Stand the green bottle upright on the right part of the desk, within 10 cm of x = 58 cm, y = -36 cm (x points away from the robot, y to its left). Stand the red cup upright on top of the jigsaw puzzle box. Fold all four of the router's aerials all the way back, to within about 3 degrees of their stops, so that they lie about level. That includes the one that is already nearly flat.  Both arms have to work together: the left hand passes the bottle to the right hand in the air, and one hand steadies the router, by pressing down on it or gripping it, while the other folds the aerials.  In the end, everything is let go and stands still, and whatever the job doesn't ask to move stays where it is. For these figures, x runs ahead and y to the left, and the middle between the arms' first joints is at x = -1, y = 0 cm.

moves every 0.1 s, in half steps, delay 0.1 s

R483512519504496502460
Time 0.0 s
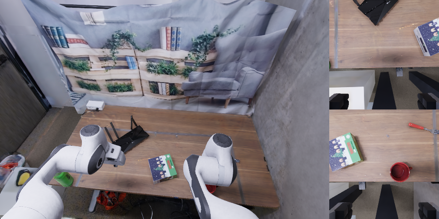C546 R550705341498600504600503491078e542622224 L428706348498600500599502490078e417622233

R467524537508494501460
R456536549508492501464
R458534551508492501486
R460530551510492503505
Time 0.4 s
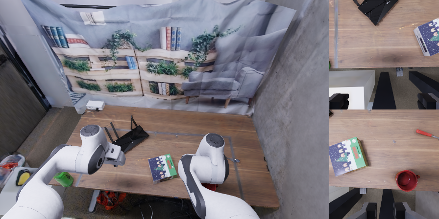C546 R543710349496599510600504497023e543619231 L428706348498600500599502490078e417622233

R474518532506494504500
R474520530504494504500 L501504512502498500500
R467522541508492503500 L500510522504496500500
R454534554510492503500 L498514530504494502500
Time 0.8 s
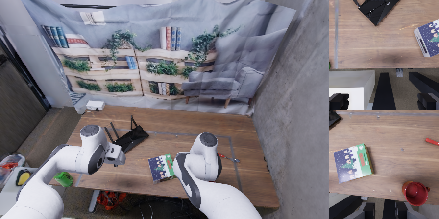C546 R537714356494599515600506502024e544617239 L428706349499600501600501491078e417622234

R470526534506496502500 L499508520
R474518534504494502500 L500506522502496502500
R467520541508492501500 L500510528504494500500
R452536554510492503500 L497518538504492502500
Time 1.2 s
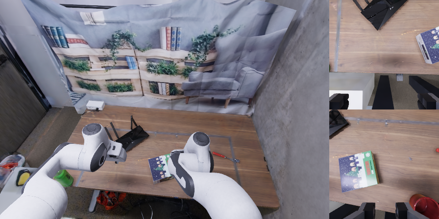C546 R529719365492598521599507509024e543615251 L427708355498600504600502495078e418619239

R470528534506496502500 L500512526502494502500
R474518532504494504500 L500508528504494502500
R467518541508492503500 L499512534506492502500
R454536554510490503500 L497522544506492502500
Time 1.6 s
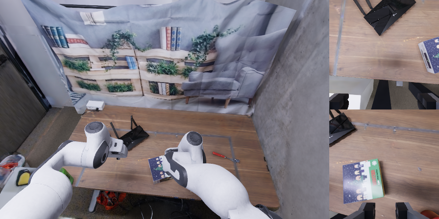C546 R522724373489596525599508514024e542615263 L427711361497600507600503501078e419617246

R471530536506494502500 L500516532504496502500
R474520532504496502500 L500510530504494502500
R467518541508492501500 L499510534506492502500
R454534552510490503500 L497520546506492502500
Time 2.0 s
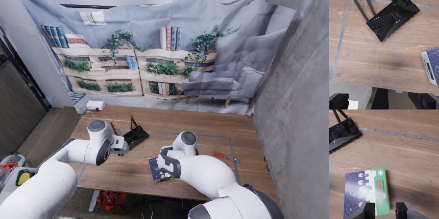C546 R516729380487595529598508519024e540617273 L427713367497599510600503505078e420616253

R471528536506496504500 L498516532504494502500
R474520534506496504500 L498512530504494502500
R467518541508492501500 L501510536506492502500
R454536552508490503500 L499520546506490502500
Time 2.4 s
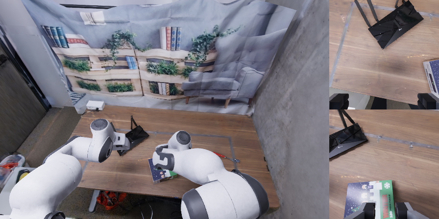C546 R508735389483592535596508525024e536620285 L427717376495599514599503511078e421615262

R471528536506494502500 L500516532502494502500
R474520534506496502500 L498512530504496502500
R467520539508492501500 L499510536506492502500
R454536554510490503500 L497520546506490502500
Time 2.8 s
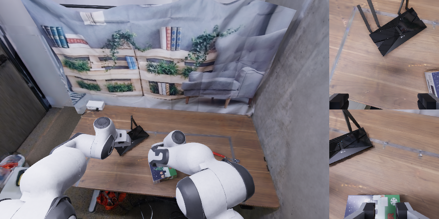C546 R500740397480590538595507531024e534625295 L427720383494598517599503517078e421615270

R473528538506496504500 L500516532502494502500
R478520534506496502500 L500510530504494502500
R465518539508492501500 L499512534506492502500
R452534554508490503500 L499520546506492502500
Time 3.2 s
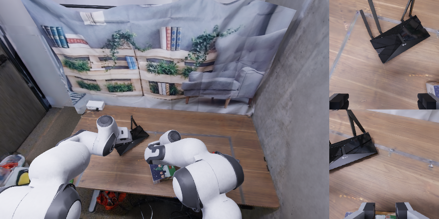C546 R493745405477588542593507536024e532631304 L427722390492598520597503522078e421616277

R473530538506494502500 L498518532504494502500
R477520536506494502500 L500510530504494502500
R465520539508492501500 L499512534506492502500
R452534552510492503500 L499520546506492502500
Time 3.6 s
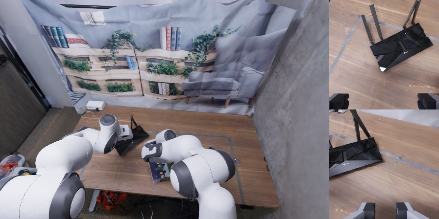C546 R486750413473585545591506542024e531639313 L426725397490597523596503528078e421617285

R473530538506496504500 L500518532504494502500
R474520534506494504500 L500510530504494502500
R467518541508490501500 L499510536506492502500
R456534553510492503500 L497520546506492502500
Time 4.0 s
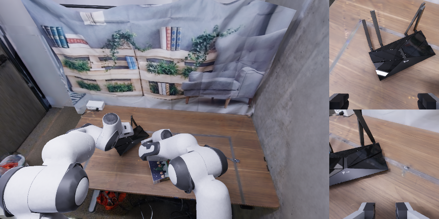C546 R479755422469582549588505547024e529648320 L426728404488596526594503533078e420619292

R471530536506496502500 L498518532504494500500
R472522534506494502500 L500512528504494500500
R467520541508492501500 L501510534506492502500
R456534553508490503500 L499520544506492502500
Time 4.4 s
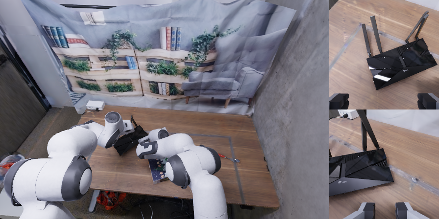C546 R472760430466579551586504551024e527657326 L426731411487595528592502538078e420622299

R471530536506494502500 L500516532504496502500
R474518534506496502500 L500510524504496502500
R472514532506494502500 L500506522504494502500
R469524536506494502500 L500512524
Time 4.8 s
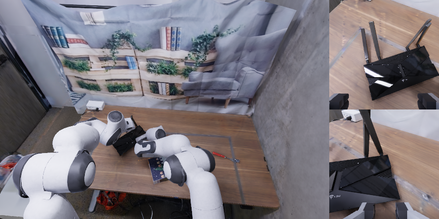C546 R465765437462576553583502556024e525668331 L426734417485594530591501542078e420625304

R478524530506494502500 L500512522502496500500
R482512523504496502500 L499506516
R483510517502498502500 L499504514504498502500
R489510515502498500500 L499506514
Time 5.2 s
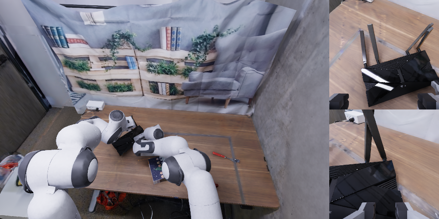C546 R461769442460574555581501558024e523676333 L426735420484594531590501544078e420626308

R491510513502498500500 L499506514502498502500
R491508513502498500500 L501506512
R491508513 L501506512502496500500
R491510511502498502500 L499506512
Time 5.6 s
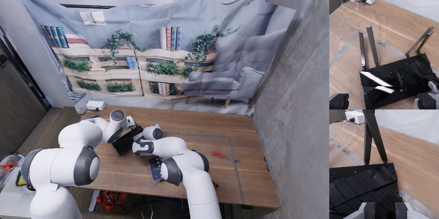C546 R459770444459573555581501559024e522679334 L426736422483593532589500546078e420628310

R493508509 L499504510
R496506506 L500502506
hold
hold
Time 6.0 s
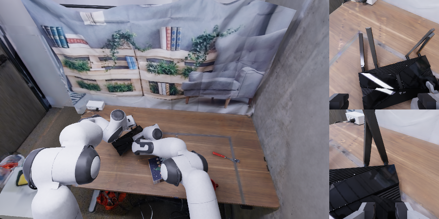C546 R458771445458572556580501559024e522682334 L426737423483593532589500546078e421628311

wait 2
R498506500
R496510498
R496508498
R494508498
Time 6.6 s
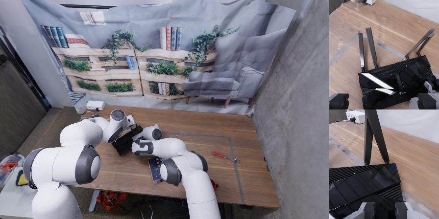C546 R458773445458572555580501560024e522683334 L426737424483593532589500546078e421628311

R494510498
R496510498
R498510500
R500508500
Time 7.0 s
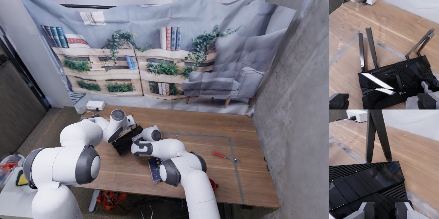C546 R457775445458572555580501560024e521685334 L426737424483593532589500546078e421628311

R500510500
R500510500
R500508502
R500508502
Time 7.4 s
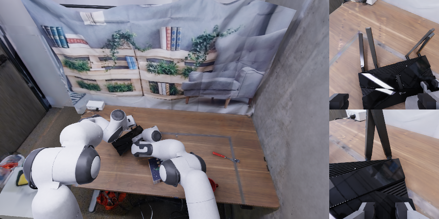C546 R457777445458572555580501560024e521686334 L426737424483593532589500546078e421628311

R500506500
R500500500
hold
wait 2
R500506500 L481518513504498502460
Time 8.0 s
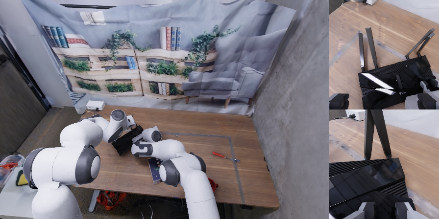C546 R457777445458572555580501560024e521687334 L426737424483593532589500546078e420629312

R500514500 L462538527508496503460
R500512500 L450550534510494503467
R500512500 L454546533508494503489
R500512498 L458538533508496503507
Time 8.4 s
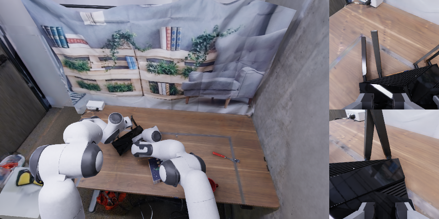C546 R457777445458572556580501560024e521687334 L417746429480591537587499549028e420634318

R500512498 L475522520506498502500
R500512498 L473528520506496502500
R500512498 L466530525508494503500
R500512498 L455542535510496503500
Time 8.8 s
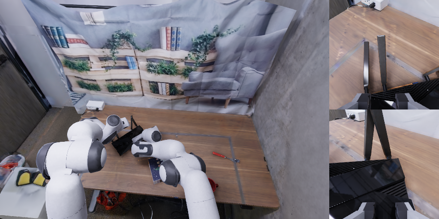C546 R457777445458572556580501560024e521687334 L410752434477588541585498552028e420640325

R500512498 L457544539506498502500
R500512498 L457532543
R500512498 L470516534
R500512498 L472522532
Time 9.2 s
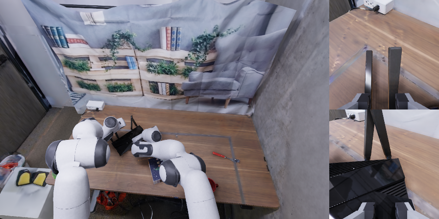C546 R457777445458572556580501560024e521687334 L401759442475587544585498553028e418649332

R500512498 L469530538
R500512498 L472526534
R500512498 L476534528
R500512498 L484534521
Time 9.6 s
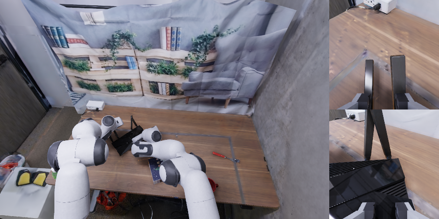C546 R457777445458572556580501560024e521687334 L396765448475587543585498553028e414657337

R500512498 L482540523
R500512498 L485536515500500498507
R500512498 L488524507500500498507
R500512498 L492520503
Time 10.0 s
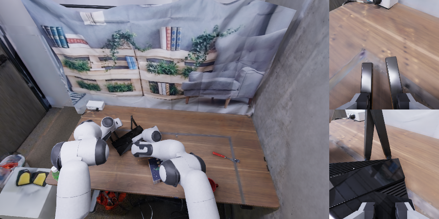C546 R457777445458572556580501560024e521687334 L392773451475587543585498553034e413663340

R500512498 L494518504
R500512498 L496516502
R500512498 L496514502
R500512498 L496514500
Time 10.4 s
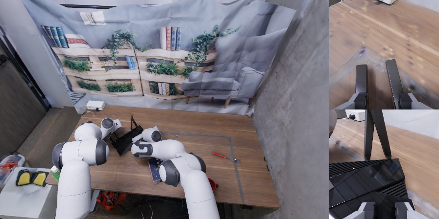C546 R457777445458572556580501560024e521687334 L392776451476587543585498553034e412666341

R500512498 L496514500
R500512498 L496514500
R500514498 L496510500
R500512498 L496510500
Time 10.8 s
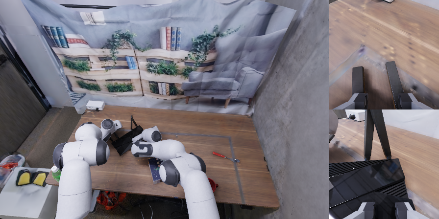C546 R457777445458572556580501560024e521687334 L391777451476587543585498552034e412667342

R500514498 L496508498
R500514498 L496508498
R500514498 L496508498
R500514498 L496508498
R500514498 L496508498
R500514498 L496508498
R500514498 L513486491500500502466
R500514498 L531466482500500502466
R500512498 L558460472502502502482
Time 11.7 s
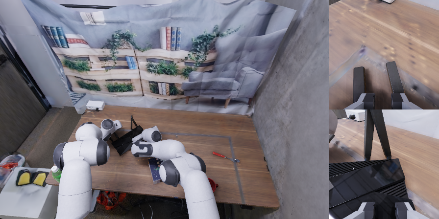C546 R457777445458572556580501560024e521687334 L393776451475587544585498552009e414666341

R500512498 L560466467
R500512498 L556480466502502502500
R502512498 L534490477
R500512498 L537482489
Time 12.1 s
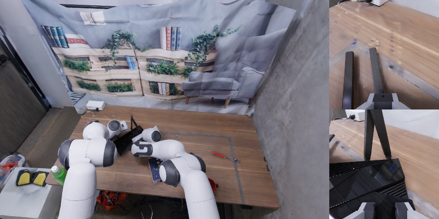C546 R457777445458572556580501560024e521687334 L406770445475585545586499550000e425657337

R500512498 L548478494502500502500
R502512498 L568474493502502504500
R500512498 L544484493
R500512498 L534486505500500502500
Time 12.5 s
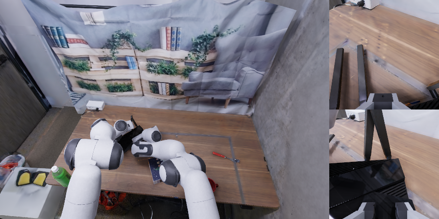C546 R457777445458572556580501560024e521687334 L418766444474584547587500549000e432655335

R502512498 L538482519502502502500
R500512498 L564476525502504504500
R500512498 L545488515
R500512498 L534490520
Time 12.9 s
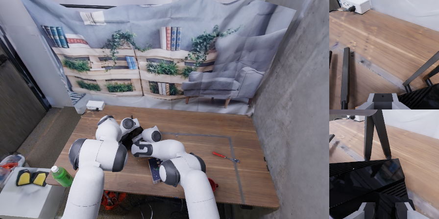C546 R457777445458572556580501560024e521687334 L429762448473583549588501547000e436655334

R500512498 L536486529500500502500
R500512498 L559482538500502502500
R500512498 L544488523
R500512498 L522492532500500502500
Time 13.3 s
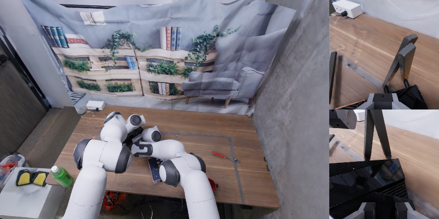C546 R457777445458572556580501560024e521687334 L437759453473582550589501546000e439657334

R500512498 L520488549502502502500
R502512498 L527488544
R500512498 L495502538
R500512498 L455508543
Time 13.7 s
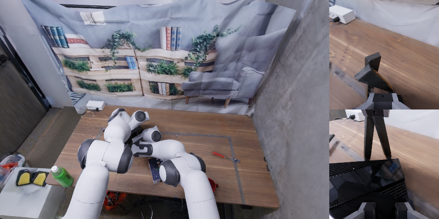C546 R457777445458572556580501560024e521687334 L441757462472581551589502545000e438663337

R502512498 L455508543
R500512498 L467520539498500498514
R500512498 L473528540498500500510
R502512498 L473524536498500500509
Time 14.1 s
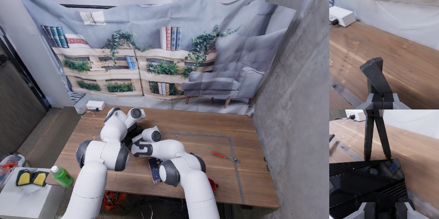C546 R457777445458572556580501560024e521687334 L433760469472581551589502545007e434669341

R502512498 L470534532500500498510
R500512498 L482536527500500498514
R500512498 L480540528498500498506
R502512498 L485538519498500498512
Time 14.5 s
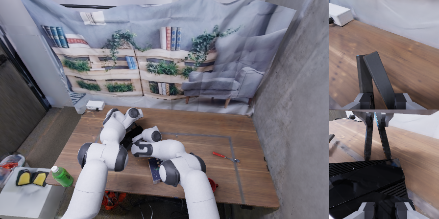C546 R457777445458572556580501560024e521687334 L428767476472581551589502545024e431680345

R500512498 L491528511500498500512
R500512498 L496524506500498500507
R500512498 L494522506
R502512498 L494512504
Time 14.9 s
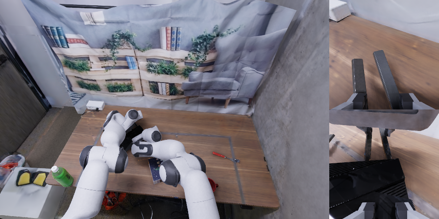C546 R457777445458572556580501560024e521687334 L427774478472581551589502545036e429688346

R500512498 L494510502
R500512498 L496512500
R500512498 L496516500
R502512498 L496518500
